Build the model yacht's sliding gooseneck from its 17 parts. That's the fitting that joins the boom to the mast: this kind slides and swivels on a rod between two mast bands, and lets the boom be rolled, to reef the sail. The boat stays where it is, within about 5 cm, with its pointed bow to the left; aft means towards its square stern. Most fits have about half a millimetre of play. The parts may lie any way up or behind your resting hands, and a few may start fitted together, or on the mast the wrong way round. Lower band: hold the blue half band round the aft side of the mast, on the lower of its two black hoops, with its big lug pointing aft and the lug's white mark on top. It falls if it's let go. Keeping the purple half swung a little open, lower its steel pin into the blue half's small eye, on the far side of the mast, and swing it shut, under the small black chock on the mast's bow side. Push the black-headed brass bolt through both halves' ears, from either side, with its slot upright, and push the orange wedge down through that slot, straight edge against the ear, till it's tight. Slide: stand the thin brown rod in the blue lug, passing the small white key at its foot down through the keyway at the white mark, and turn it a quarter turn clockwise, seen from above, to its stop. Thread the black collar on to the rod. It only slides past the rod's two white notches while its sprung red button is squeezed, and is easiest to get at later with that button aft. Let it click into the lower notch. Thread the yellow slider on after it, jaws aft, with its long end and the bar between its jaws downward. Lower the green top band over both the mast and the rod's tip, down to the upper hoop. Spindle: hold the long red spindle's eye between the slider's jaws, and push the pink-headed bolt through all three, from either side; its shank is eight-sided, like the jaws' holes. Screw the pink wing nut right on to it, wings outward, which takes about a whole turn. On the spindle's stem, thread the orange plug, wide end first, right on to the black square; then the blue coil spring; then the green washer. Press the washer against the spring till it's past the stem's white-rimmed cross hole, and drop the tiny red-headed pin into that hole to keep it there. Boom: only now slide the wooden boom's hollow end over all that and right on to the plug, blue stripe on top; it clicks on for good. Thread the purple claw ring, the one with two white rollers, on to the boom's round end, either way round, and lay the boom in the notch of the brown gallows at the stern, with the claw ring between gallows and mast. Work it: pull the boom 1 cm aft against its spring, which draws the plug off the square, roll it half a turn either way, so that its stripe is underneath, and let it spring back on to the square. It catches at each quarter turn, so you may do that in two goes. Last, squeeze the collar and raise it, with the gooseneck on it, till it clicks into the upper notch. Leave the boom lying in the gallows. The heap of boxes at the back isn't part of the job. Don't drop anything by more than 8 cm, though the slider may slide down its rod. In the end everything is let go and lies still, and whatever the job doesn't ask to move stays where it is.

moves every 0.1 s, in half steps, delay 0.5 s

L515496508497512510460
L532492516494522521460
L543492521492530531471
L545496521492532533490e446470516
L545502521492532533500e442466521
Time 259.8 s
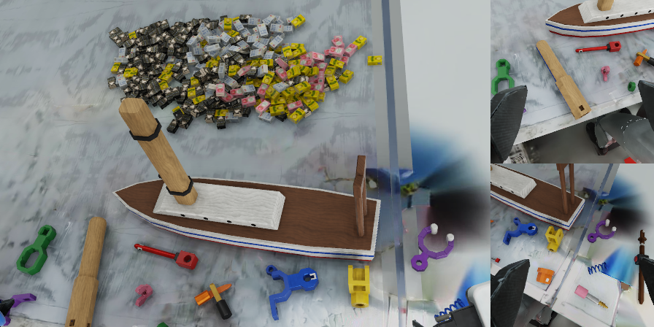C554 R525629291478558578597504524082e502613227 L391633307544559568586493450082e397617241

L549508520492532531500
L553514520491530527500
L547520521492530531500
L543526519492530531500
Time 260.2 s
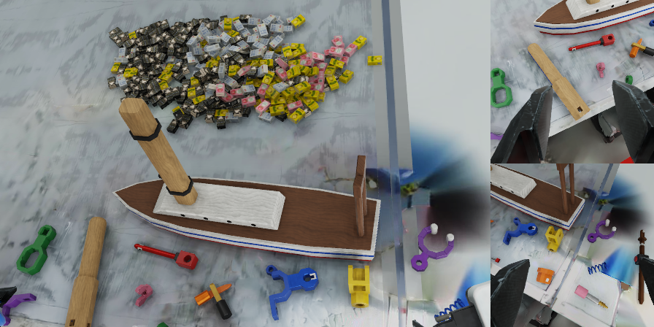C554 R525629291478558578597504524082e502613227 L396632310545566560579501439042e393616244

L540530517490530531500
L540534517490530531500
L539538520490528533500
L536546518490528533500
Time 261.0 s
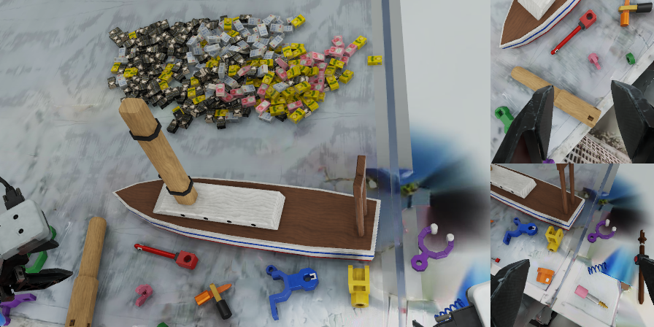C554 R525629291478558578597504524082e502613227 L413638317536587534545516412041e380607263

L533556520490530535500
L531556523492530535500
L529556525494532535500
L529556527494532535500
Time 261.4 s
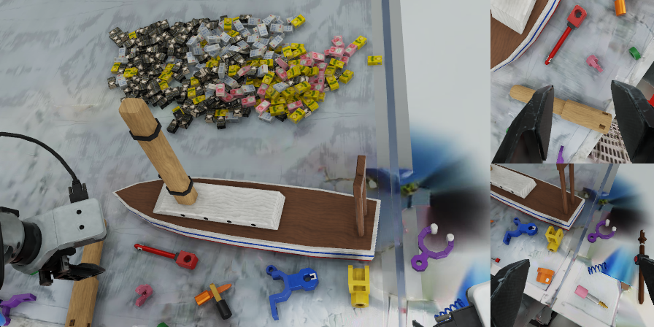C554 R525629291478558578597504524082e502613227 L421645321525594524524518405041e382606278

L530552531496532535500
L513532527499520526500
L511526527501516522500
L513522529500516520500
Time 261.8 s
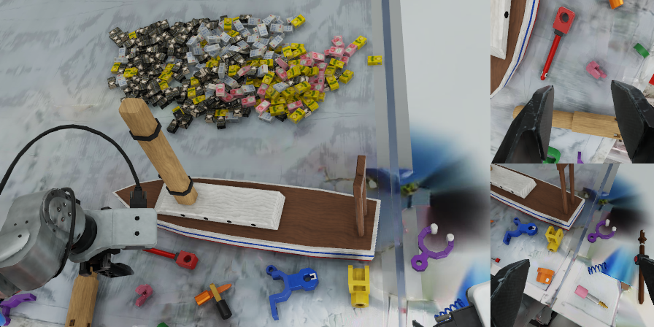C554 R525629291478558578597504524082e502613227 L428655323511598514502513401041e391606290

L524522531500520520500
L509512527504512516500
L505508526503510512500
L509506525503510510500
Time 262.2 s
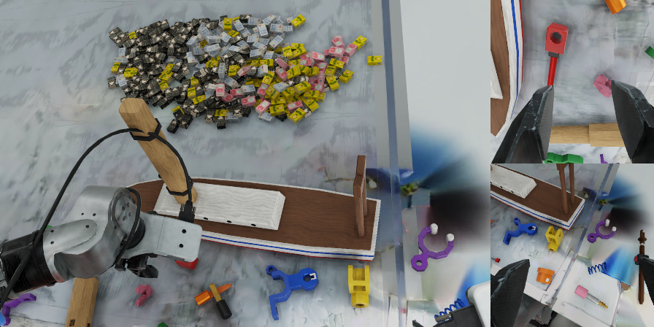C554 R525629291478558578597504524082e502613227 L433663325496600508484507402041e402607297

L513504529503512510500
L511504525503508510500
L509500523505506507500
L507498521505506505500
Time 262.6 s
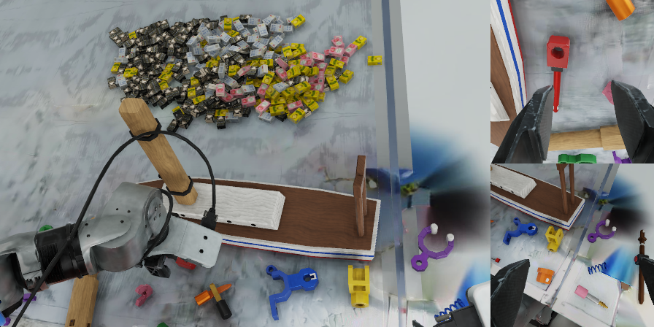C554 R525629291478558578597504524082e502613227 L436668327487599505474502403041e409608299

L509498521505506505500
L509498521505506505500
L509498523505506505500
L507494521504504504500
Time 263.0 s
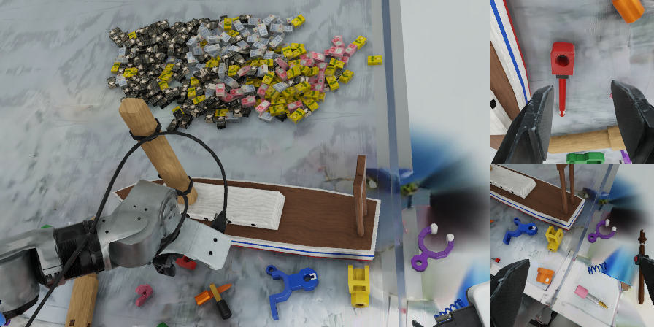C554 R525629291478558578597504524082e502613227 L438671328482598505469499405041e414608300

L504490520506502501500
L504488518506502499500
L506488517506502499500
L506488517506502499500
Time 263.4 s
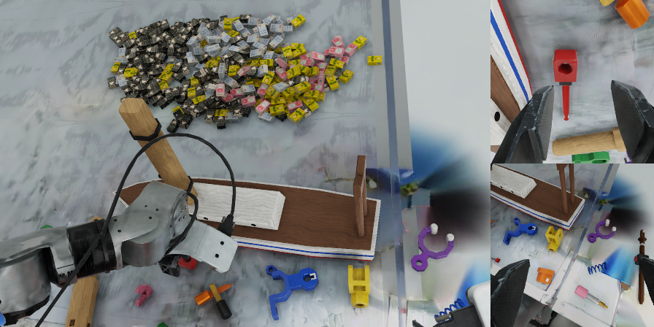C554 R525629291478558578597504524082e502613227 L439672329479598505466497406041e417608300

L506488517506502499500
L506488517506502499500
L504488518506500499500
L504488518506500499500
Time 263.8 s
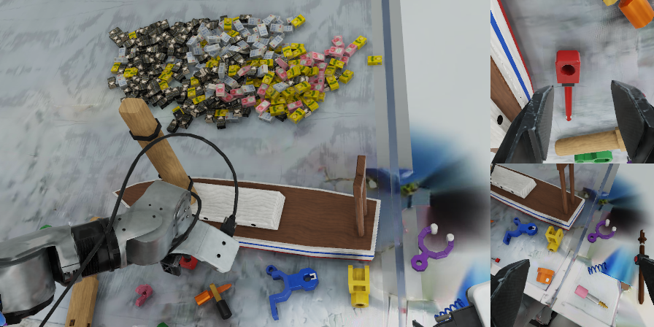C554 R525629291478558578597504524082e502613227 L439673329478597505465497407041e418608300

L504490514
L503492512
L503492512
L503492512
L503492512
L503492512
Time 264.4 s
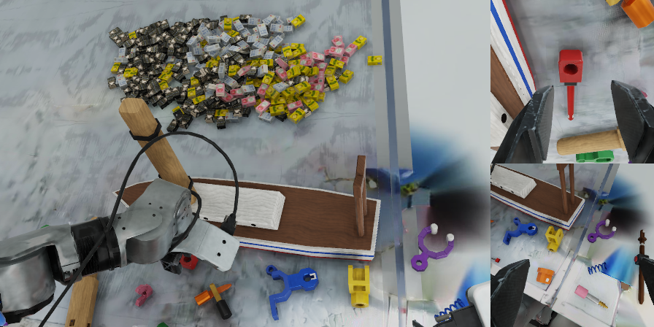C554 R525629291478558578597504524082e502613227 L439673330478597505464497407041e418608300

L503494510
L501496508
L501496506
L500496504
L500498504
L500498504
hold
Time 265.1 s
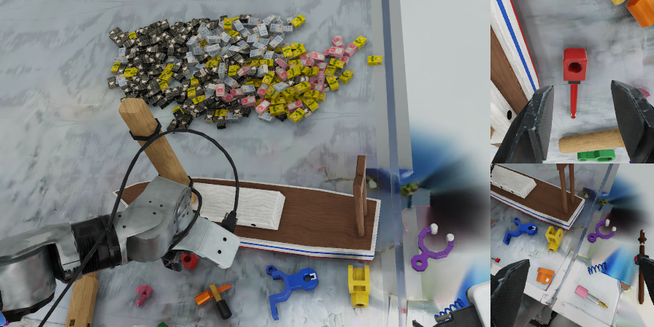C554 R525629291478558578597504524082e502613227 L439672331479597506464498407041e418608301

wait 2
L500502504502502500504
L498506502
L498510502
L496512502
L496514500500500502500
L496514498
L496516498
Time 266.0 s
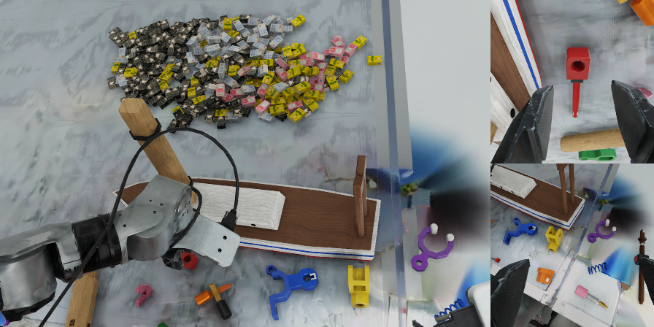C554 R525629291478558578597504524082e502613227 L439672332479597507464499407042e419607301

L496512498
L496512496
L497514494
L495516495498500502500
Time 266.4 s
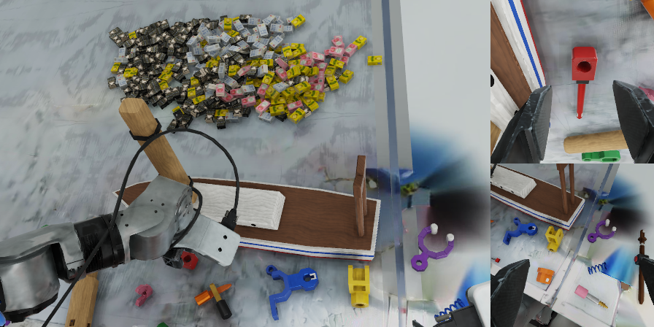C554 R525629291478558578597504524082e502613227 L439673333478597509464501407044e419608300

L496516496
L494516497
L493516495
L493516495
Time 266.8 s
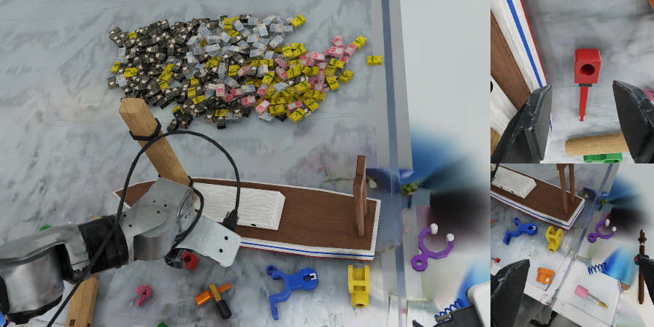C554 R525629291478558578597504524082e502613227 L439675333478597510463501407044e421608300

L496516496
L496516496
L496512498
L496510500
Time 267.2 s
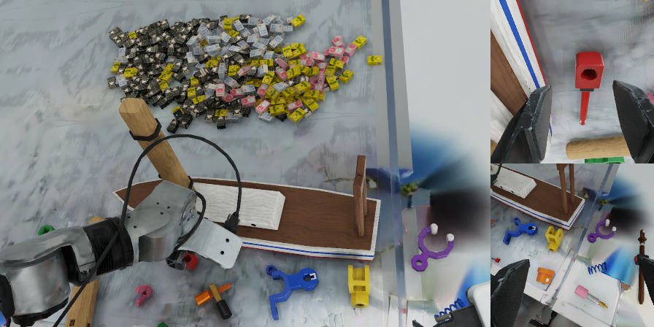C554 R525629291478558578597504524082e502613227 L439676334477597510463501407044e422609299

L496512500
L500500500
L500500500
hold
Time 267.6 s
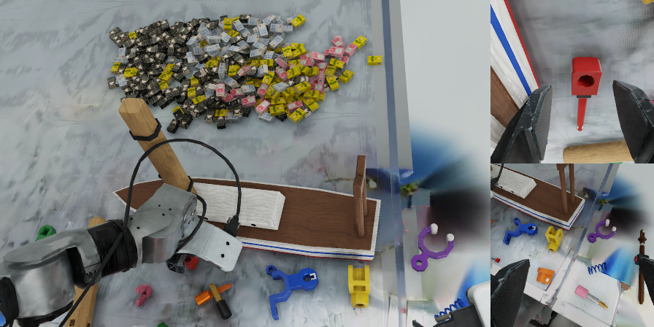C554 R525629291478558578597504524082e502613227 L438678333477597508464500407044e424609299

hold
hold
L504486498
L508472497
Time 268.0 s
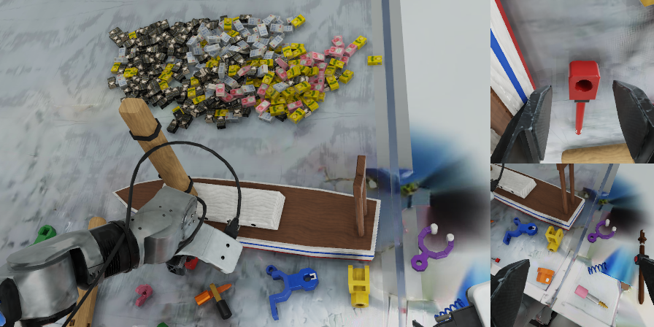C554 R525629291478558578597504524082e502613227 L438679333477597508464499407044e424609299

L509462495
L511458495
L509458495
L511456493
L507472495
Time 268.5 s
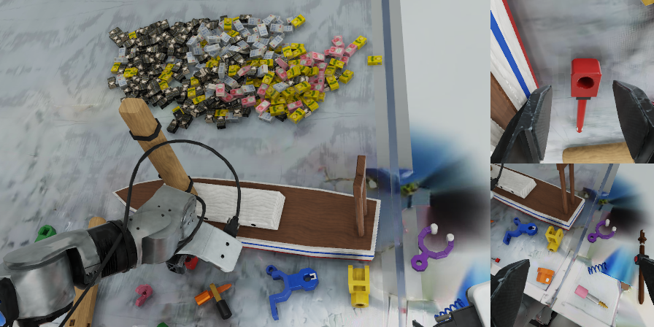C554 R525629291478558578597504524082e502613227 L438678333477597509464500407044e423609299

L504486496
hold
hold
hold
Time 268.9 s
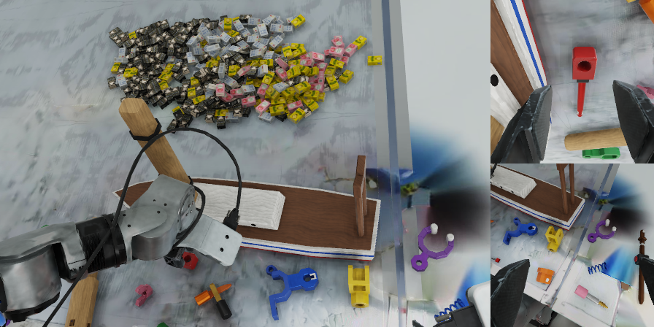C554 R525629291478558578597504524082e502613227 L440671332477597509463500407044e420607301

hold
L498504500498498500489
L498508502498498500489
L496510502498498500492
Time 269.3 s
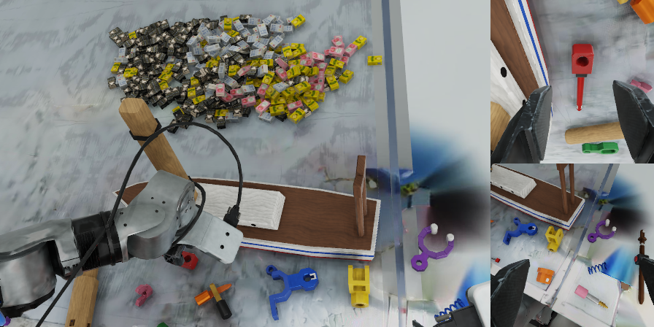C554 R525629291478558578597504524082e502613227 L441669332478597509463500407044e419607301

L498512500
L498514498
L498514496
L498514496
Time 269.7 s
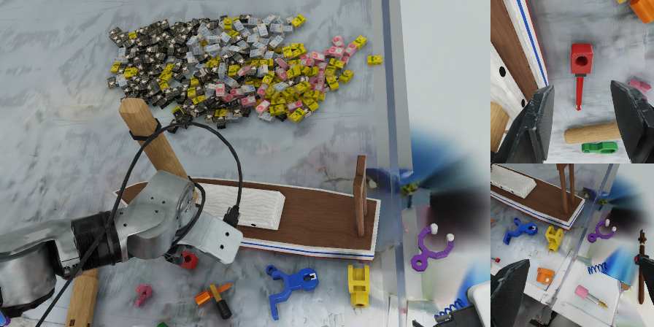C554 R525629291478558578597504524082e502613227 L440669332477597509463500407037e419607301

L500512498
L500514496
L498514496
L498514496
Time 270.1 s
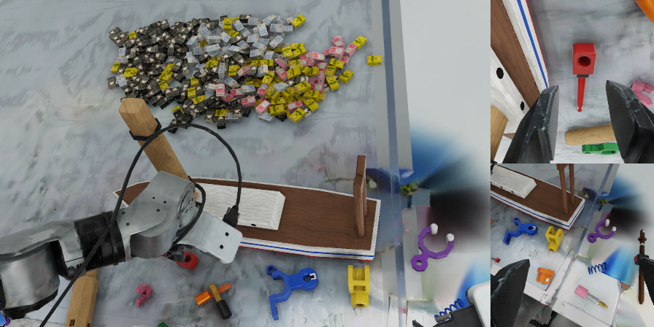C554 R525629291478558578597504524082e502613227 L440670333477597509463500407033e420607301

L498514498
L498516496
L498516496
L498512496
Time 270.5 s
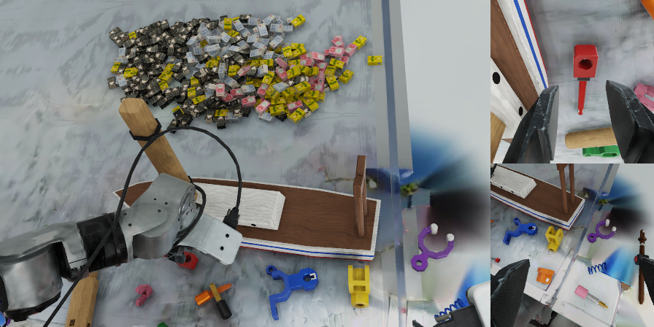C554 R525629291478558578597504524082e502613227 L440672333477597509463500407033e420608301

L498510496498500498500
L497512494
L497514494
L496516496
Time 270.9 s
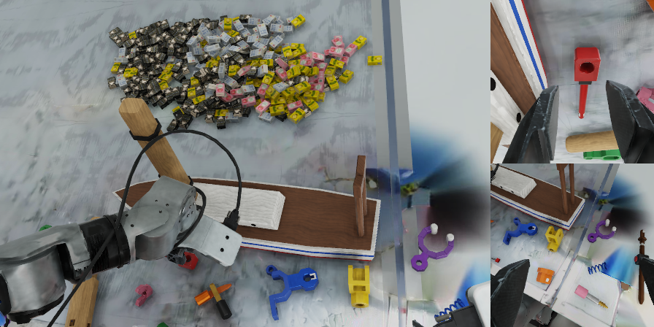C554 R525629291478558578597504524082e502613227 L439674333477597509463500407033e421608300

L500512496
L500512496
L500514496
L498516496
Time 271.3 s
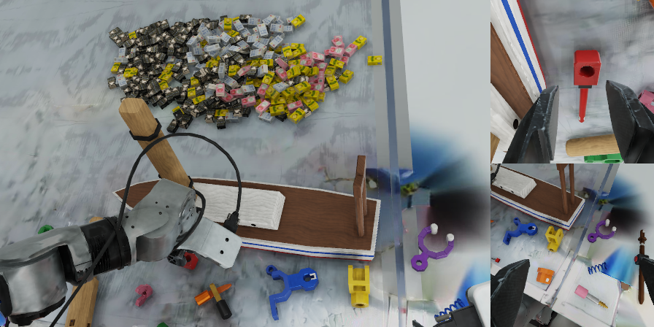C554 R525629291478558578597504524082e502613227 L439675333477597510463500407033e421609300

L495516495
L497512494
L497512494
L498514496
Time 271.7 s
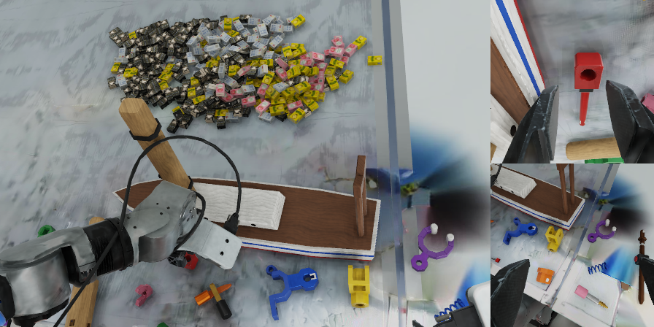C554 R525629291478558578597504524082e502613227 L438677334477597510463501407033e422609299

L497516494
L497516494
L498512496
L495508495
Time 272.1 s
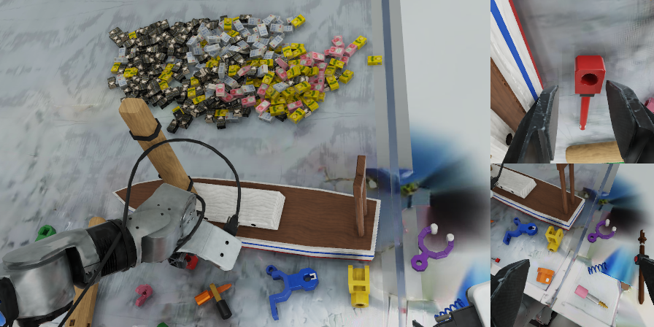C554 R525629291478558578597504524082e502613227 L438678334477597510463501407033e423609299

L499504494
L500502496
L502504496
L500504496
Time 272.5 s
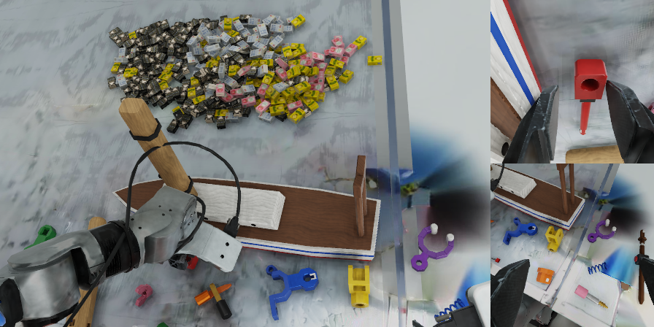C554 R525629291478558578597504524082e502613227 L438680334477597510463501407033e425609298

L498504496
L502502496
L500502496
L500502496
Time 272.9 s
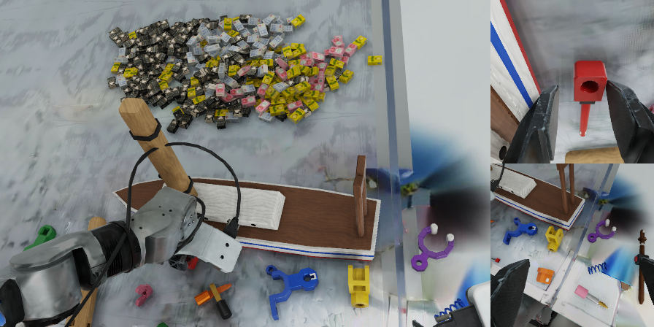C554 R525629291478558578597504524082e502613227 L438680334477597509463500407033e425610298

L500502496
L500502496
L500502496
L500502496
L500502496
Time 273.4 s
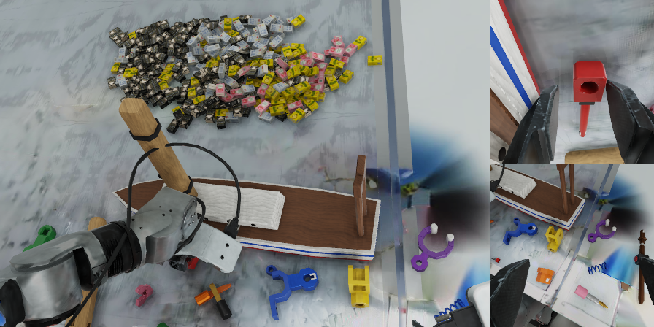C554 R525629291478558578597504524082e502613227 L438681334477597509463500407033e425610298

hold
hold
L500502498
L500502498
hold
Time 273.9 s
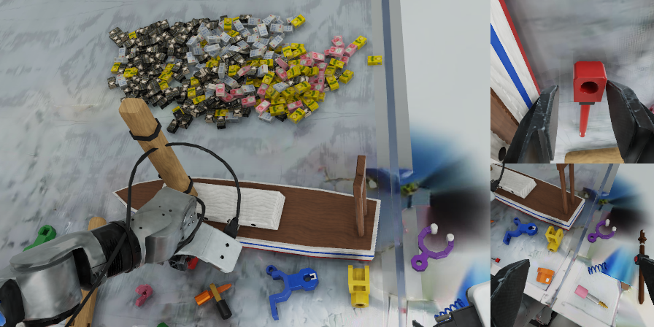C554 R525629291478558578597504524082e502613227 L438681334478597509463500407033e425610298

L500502498498502500467
L500502498500502500467
L500502500500500500478
L502500500500500500478
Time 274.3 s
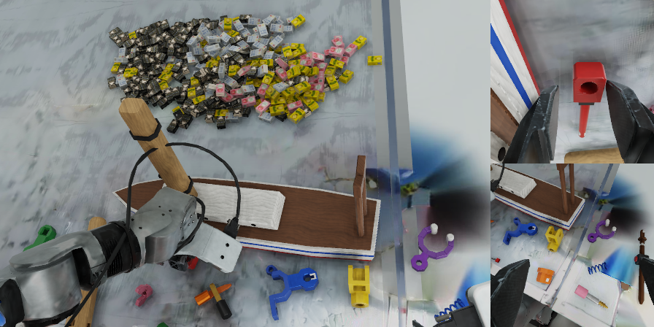C554 R525629291478558578597504524082e502613227 L438681334478597509463500407033e425610298

L498502498500500500479
hold
hold
hold
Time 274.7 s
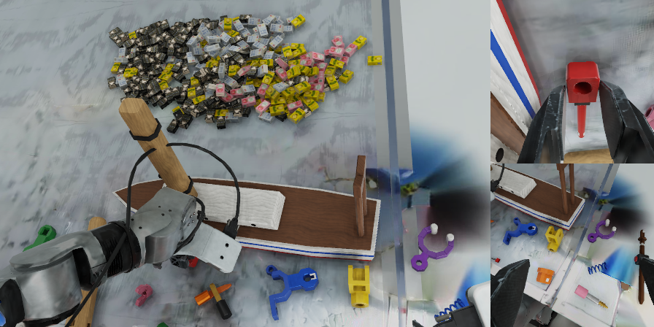C554 R525629291478558578597504524082e502613227 L437681334478597509463500407022e425610298

hold
Le508518481
Le518532464
Le524530461
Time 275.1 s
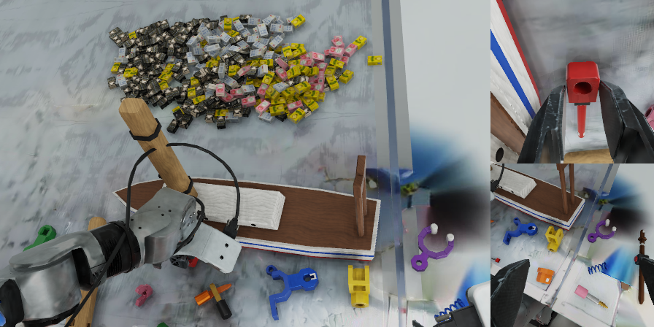C554 R525629291478558578597504524082e502613227 L437681334478597509463500407022e425610298

L496500500
L496500500
hold
L498502498
